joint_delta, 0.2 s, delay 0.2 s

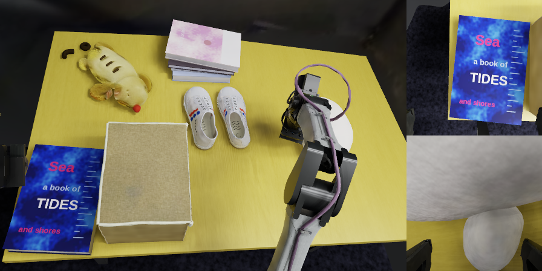R joints -18 136 112 -42 12 93, 518 -436 58, 32 -32 -89, -84 33 -42, 65. L joints 14 74 91 -80 6 11, 271 278 306, 47 1 -88, 3 -100 1, 90. Camera 1 2 853, 51 -15 -84, -8 -99 14

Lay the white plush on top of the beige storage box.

R490523503440517489460
